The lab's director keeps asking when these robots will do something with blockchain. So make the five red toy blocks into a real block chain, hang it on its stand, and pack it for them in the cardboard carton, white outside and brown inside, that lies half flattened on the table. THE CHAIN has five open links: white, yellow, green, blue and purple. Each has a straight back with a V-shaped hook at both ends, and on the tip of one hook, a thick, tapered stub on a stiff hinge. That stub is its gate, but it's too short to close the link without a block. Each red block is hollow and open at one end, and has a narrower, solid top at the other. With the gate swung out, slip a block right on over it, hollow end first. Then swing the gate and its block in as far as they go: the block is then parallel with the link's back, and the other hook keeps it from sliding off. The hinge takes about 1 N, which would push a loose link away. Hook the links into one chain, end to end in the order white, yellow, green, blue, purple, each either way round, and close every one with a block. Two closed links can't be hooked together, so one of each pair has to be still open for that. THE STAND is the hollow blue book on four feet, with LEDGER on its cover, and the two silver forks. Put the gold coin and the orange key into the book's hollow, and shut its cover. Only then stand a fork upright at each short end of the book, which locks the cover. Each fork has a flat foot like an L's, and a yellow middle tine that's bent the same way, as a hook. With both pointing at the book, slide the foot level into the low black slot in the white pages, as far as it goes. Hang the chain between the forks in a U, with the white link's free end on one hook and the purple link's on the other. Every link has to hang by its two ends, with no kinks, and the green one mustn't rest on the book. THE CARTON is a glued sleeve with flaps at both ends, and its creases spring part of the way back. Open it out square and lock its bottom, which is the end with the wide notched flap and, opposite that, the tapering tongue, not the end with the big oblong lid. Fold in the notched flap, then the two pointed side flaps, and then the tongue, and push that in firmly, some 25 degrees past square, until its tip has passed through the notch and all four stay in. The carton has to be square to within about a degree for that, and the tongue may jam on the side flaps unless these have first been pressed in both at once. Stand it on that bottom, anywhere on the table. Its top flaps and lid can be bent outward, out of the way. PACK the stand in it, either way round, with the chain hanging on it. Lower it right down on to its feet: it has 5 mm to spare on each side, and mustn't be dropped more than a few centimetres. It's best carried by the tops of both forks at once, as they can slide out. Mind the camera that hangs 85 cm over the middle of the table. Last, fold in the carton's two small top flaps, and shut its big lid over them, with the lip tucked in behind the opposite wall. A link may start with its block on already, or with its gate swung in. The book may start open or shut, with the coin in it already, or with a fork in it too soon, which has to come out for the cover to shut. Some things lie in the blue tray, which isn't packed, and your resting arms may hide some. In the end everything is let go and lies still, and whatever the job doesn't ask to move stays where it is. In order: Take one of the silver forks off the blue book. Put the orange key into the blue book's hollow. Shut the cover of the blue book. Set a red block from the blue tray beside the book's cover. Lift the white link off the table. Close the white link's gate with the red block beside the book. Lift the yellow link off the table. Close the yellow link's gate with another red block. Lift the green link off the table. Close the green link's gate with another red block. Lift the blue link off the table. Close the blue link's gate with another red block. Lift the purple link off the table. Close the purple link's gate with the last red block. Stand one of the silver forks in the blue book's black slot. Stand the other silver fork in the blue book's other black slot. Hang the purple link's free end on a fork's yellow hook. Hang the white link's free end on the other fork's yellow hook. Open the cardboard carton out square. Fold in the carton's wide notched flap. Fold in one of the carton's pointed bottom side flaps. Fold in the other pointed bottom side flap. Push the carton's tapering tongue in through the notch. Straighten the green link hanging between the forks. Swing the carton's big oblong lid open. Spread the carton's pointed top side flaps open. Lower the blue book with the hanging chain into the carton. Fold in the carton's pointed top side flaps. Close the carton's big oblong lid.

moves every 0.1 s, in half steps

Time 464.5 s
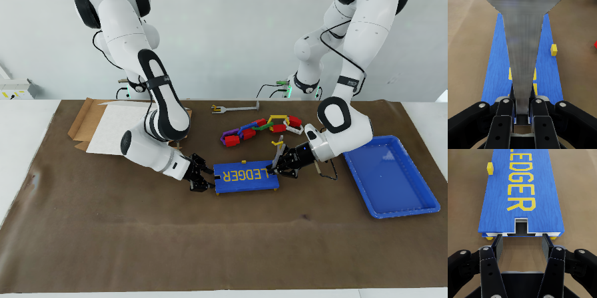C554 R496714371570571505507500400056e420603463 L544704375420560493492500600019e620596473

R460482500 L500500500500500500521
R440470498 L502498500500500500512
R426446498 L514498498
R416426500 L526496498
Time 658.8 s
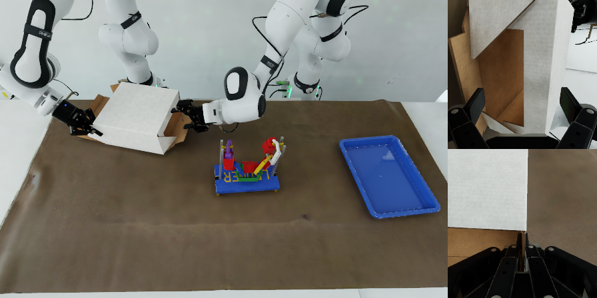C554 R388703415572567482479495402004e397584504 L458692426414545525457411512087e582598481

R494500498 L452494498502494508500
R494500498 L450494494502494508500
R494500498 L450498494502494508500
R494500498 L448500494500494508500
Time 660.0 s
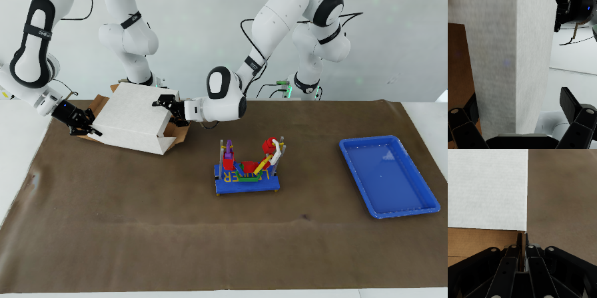C554 R388703415572567482479495402004e396584504 L439689432411536527465407507087e575603477

L460514488494494506500
L464512486494494504500
L468512486494494504500
L468510486494494504500
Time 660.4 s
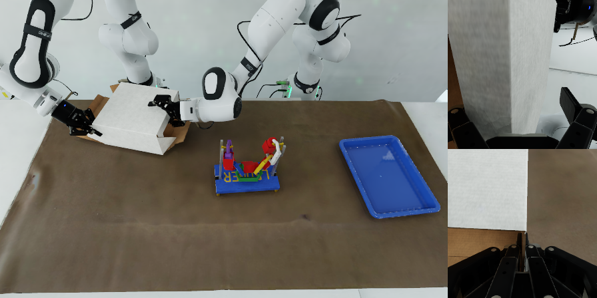C554 R388703415571567482479495402004e396584504 L436690433410535527465406507087e573605477

L470510488494494504500
L468508490494494504500
L464506492494494504500
L464504494494494504500
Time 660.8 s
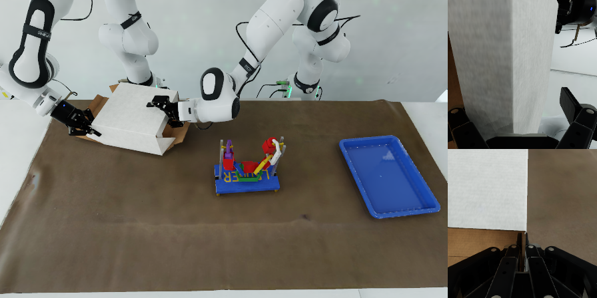C554 R387703415571568481479495402004e396584504 L434691432410536526465407507087e572606476

R504500502 L466502494496494504500
R504500502 L470502494496494504500
R506500502 L474502492496496504500
R506500502 L474500492496496504500
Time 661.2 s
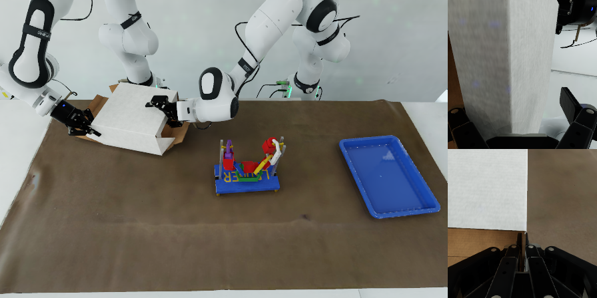C554 R387703415571568481478495402004e396584504 L434691432410536526465407508087e571607476

R506500502 L474500492496496504500
R506500502 L474500492496496504500
R506500502 L476500492496496504500
R506500502 L476500492496496504500
R506500502 L488500490496496504500
R506500502 L500500486496496504500
R506500502 L520500482496496504500
R506500502 L538498476496496504500
R506500502 L562496472496496504500
L582494472496496504500
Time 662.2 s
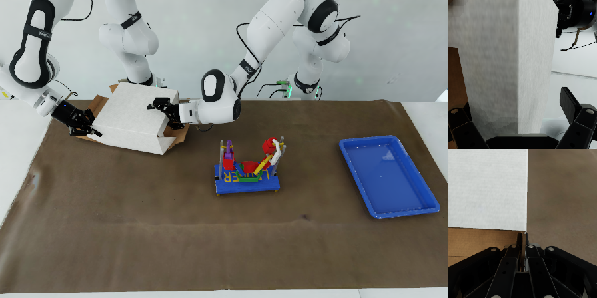C554 R388703415571568482480495402004e396584504 L436691429410536525465407507087e573606475

L600486478496498504500
L612476486496498504500
L596476494496498504500
L592474506494498502460
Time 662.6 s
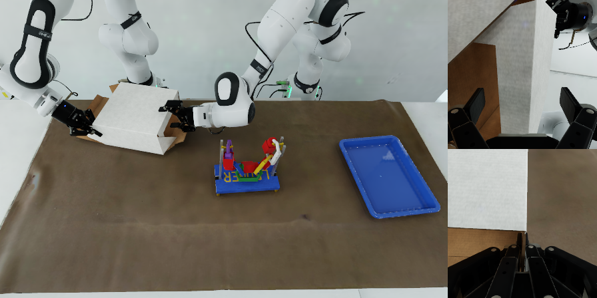C554 R388703415571568482480495402004e396584504 L448689426410534525466406506086e579602477

L582474516494498502460
L576476520494498502460
L570478518494498502471
L562480516494498502487
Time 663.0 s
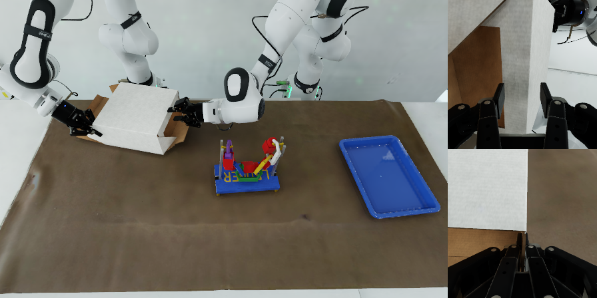C554 R388703415571568482480495402004e396584504 L455687428410535526466406506042e583598480

L554482514494498502494
L548484514494498504500
L544486512494498504500
L542486510494498504500
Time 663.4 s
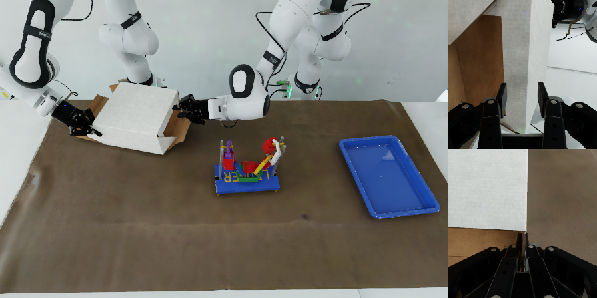C554 R388703415571568482480495402004e396584504 L459685430410535526465406506039e586595483

L540486508494498504500
L540486508494496504500
L534488506494496504500
L530490504494496504500
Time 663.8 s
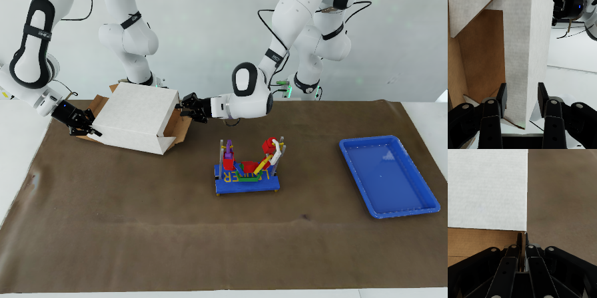C554 R388703415571568482480495402004e396584504 L462684431410536526465407506039e587594485

L526490502494498504500
L522492500494498504500
L522492498494498504500
L522492498494496504500
L520492498494496504500
L520492500494498504500
L520492498494498504500
L520492498494498504500
L520492498494496504500
L520492498494496504500
L520492498494496504500
L520492498494496504500
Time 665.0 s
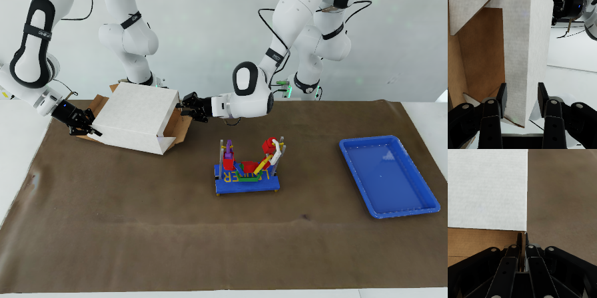C554 R388703415571568481479495402004e396584504 L462684431410535526465407507039e588594486

L520492498494496504500
L520494500496498504500
L514496502
L508496502
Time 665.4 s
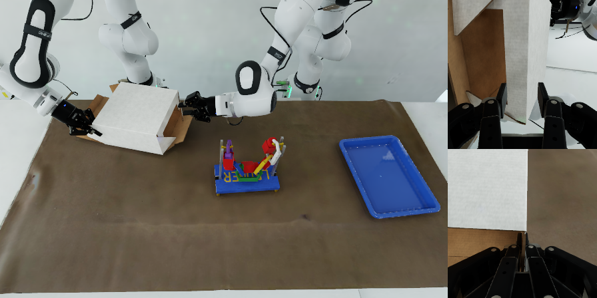C554 R388703415571568481479495402004e396584504 L464684431409535524466406508039e589593487

hold
hold
hold
hold
hold
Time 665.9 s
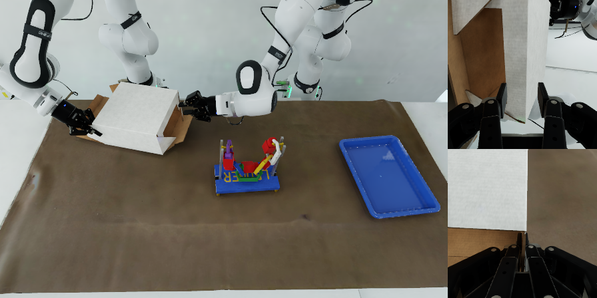C554 R388703415571568481479495402004e396584504 L465683431409535524466406508039e589593487

hold
hold
hold
hold
L510512496500500500540
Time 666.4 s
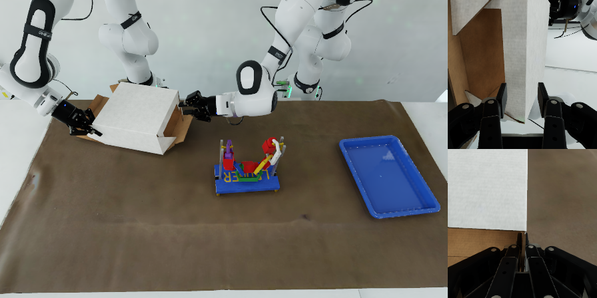C554 R388703415571568481479495402004e396584504 L465683431409534524467406508040e589593487

L520520494498498498540
L532532490498498498540
L536540488500498498533
L528546488500498498520
